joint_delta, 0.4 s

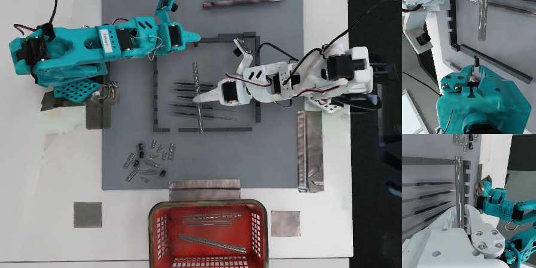R joints -7 -14 80 -42 3, -41 3 60, -16 90 -41, -8 41 91, 9. L joints -11 -36 69 7 -6, 69 11 64, 22 -71 -67, -7 67 -74, 7. Camera -117 -19 865, 1 2 -100, 5 -100 -2

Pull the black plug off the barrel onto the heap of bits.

R504515504475495491 L492500502503493493
